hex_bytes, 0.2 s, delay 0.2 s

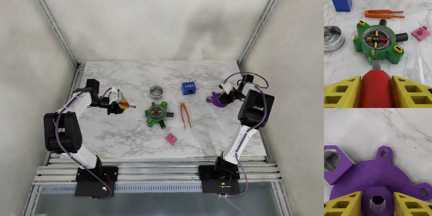R 378 916 621, -41 81 41, 69 -1 72, 32. L -179 794 481, 87 48 13, 16 -1 -99, 30. Camera 943, 1 86 51, 100 -1 0

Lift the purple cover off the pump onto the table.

7F87F98087F97F17FF65C800800800800800800FFF
